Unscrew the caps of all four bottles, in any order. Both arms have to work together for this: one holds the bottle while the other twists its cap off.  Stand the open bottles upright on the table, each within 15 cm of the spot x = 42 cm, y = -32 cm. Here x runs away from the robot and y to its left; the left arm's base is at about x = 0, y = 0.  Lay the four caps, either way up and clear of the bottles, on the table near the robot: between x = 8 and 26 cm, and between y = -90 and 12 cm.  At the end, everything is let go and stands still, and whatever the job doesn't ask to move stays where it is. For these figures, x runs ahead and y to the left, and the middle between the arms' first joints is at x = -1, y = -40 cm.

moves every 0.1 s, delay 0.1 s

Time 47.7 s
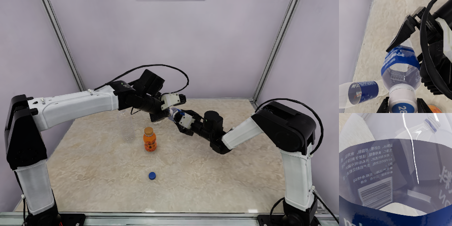C540 R510630400431510571546430554064 L500609384548570552529543415029

R500496500 L499498498459441455490
R500497500 L499498498459441455490
R500497500 L499498498459441454490
R500496500 L499498497459441454490
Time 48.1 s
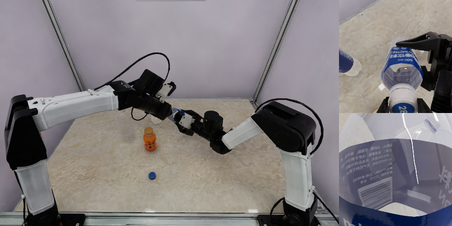C540 R510630400431510572546430554064 L499609384548570553578493438029

R500497500 L498496495469456466490
R499497500 L497495493479472478490
R498497499 L494490489488485489490
R498497499 L491486486493493494490
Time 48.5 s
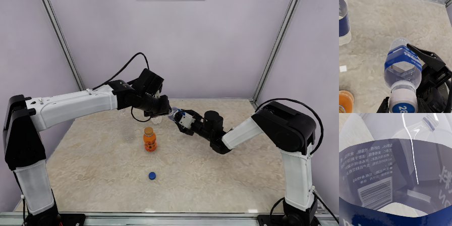C540 R511630400432509572547430553064 L498608384548569554587455480029

R499499499 L489485484495496498490
L489486484496498500490
R500504500 L491491487497498501490
R500506500 L495495491
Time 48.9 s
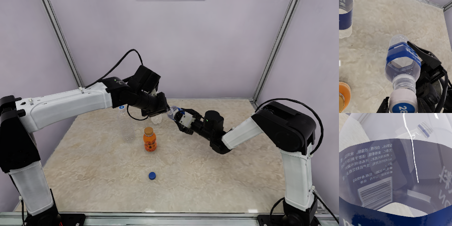C540 R510628400431506572548429552064 L496605382549569553586451485029

R500506500 L497496493
R500506500 L498495494
R500506499 L498495495
R500506499 L498494495
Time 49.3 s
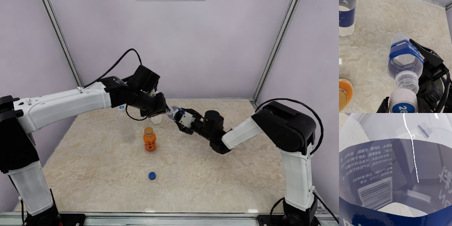C540 R510628400431506572548429552064 L495605381548571552586451486029

R500505499 L498494496
R500503500 L499494497
R500502500 L501494499
L501495501
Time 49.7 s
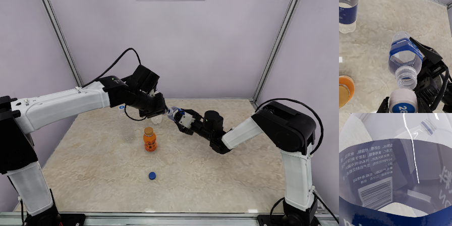C540 R510629400431508572547430553064 L495605380548571551587452487029

L501497502
L501497503
L501497503
L501498502
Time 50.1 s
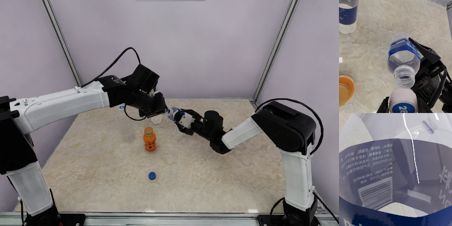C540 R510629400431509572547430553064 L494604380547571552587452487029

hold
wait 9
R499500500499500502490 L498504495499502502490
R499500501497500503490 L495507489499504504490
R496501503493501508490 L487519474497510510490
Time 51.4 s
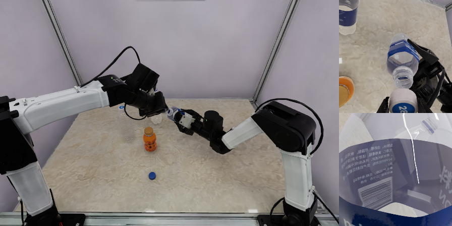C540 R510629400431508572547430554064 L495603380548571553586451487029

R494502505488502512490 L478531459494515516490
R490505508481503518490 L469548445491520523490
R488512509475504522490 L465556439488523526490
R486521511470505525490 L463564438487525528490
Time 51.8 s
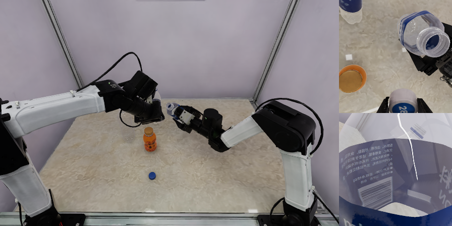C540 R508625401430504572556442559064 L489611371543578546590462480029

R487529512466506527490 L462570438485526529490
R490531512467506525490 L460571437484528529490
R492529511470506523490 L460569437483528529490
R496531509476505517490 L459567438482528527490
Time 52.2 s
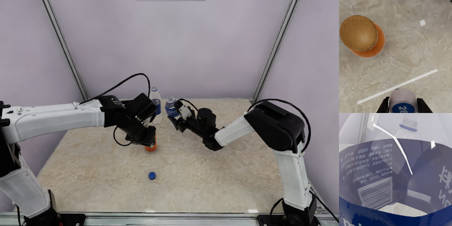C540 R503628404431504572569475568064 L480630356528592528591484463029

R497534507481505513490 L460565439481528526490
R499536504486504507490 L463564448482523523490
R500535502491503504490 L468563456483519520490
R500526502495503502490 L475555468486513515490
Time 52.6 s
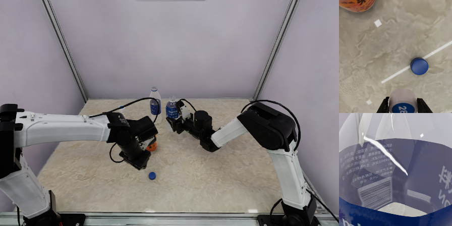C540 R502635406432508573573497568064 L471646342511599511583497444029

R501519502498502501490 L481546476490509510490
R501514502 L489532484493506505490
R501511502 L492524487494505503490
R501510501 L493518489495504503490
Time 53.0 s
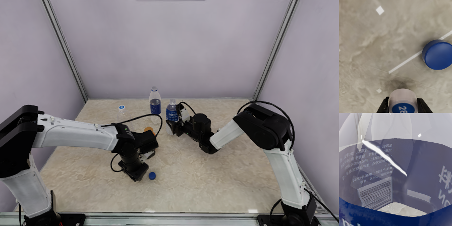C540 R502638406433510573574500568064 L468657337504600505579500438029

R501511501 L491516488494503503490
R501511501 L489514488494502504490
R501511501 L489514487494502504490
R501511501 L488513487494502505490
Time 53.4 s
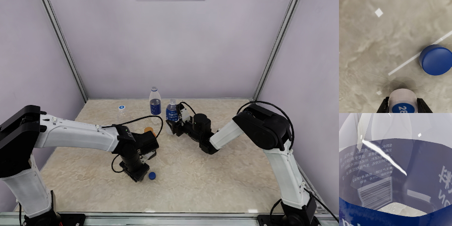C540 R502638406433509573574500568064 L469658338505600506578500437029

R501511501 L488513487494502505490
R501510501 L489511488494502505490
R501506501 L492507491495502503490
L495503494497501502490
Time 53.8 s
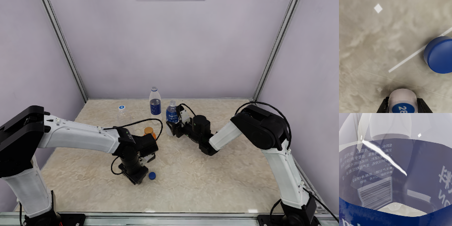C540 R502641406433510574574500567064 L467660336503600502577499436029

L496501495
L496501496
L496501496
L496501496
L497501496
L496501496
L497501496
L497501496
L497501496
L497501496
L497501497
L497501497
L497501497
L497501497
L497501498
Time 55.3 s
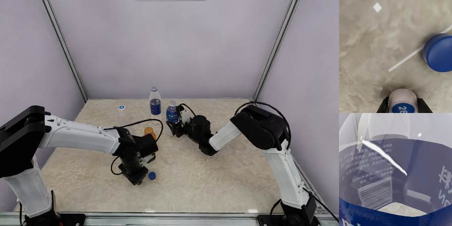C540 R502641406434509574575500567064 L467661335503600501577499436029

L497501498
L497501498
L497501498
L497501498
L497501498
L497501498
L497501498
R500501500500501500530 L497501498499500501526
R500501500500501500530 L497501498499500501526
R500501500500500500524 L499500500500500501521
L510496512506500497500
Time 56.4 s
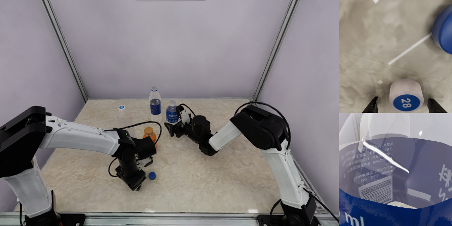C540 R502641406434509574575500567092 L463662332498600495577498436053

R503499497 L513489515507500496500
R505498495 L514483516507500495500
R512496486 L515464516509504493500
R519494478 L515445517510509492500
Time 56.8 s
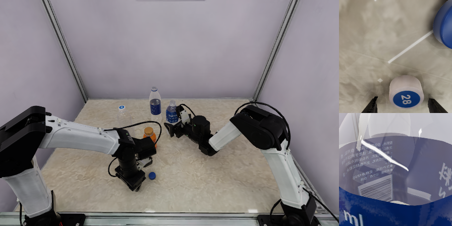C540 R502641406434510574575500567092 L463662331498600494577498436053

R522489466 L514428521516522487500
R519473461503499504500 L512417524522534482500
R505465454506497506500 L508417525529544481517
R494469449506496507500 L505420525534549482517
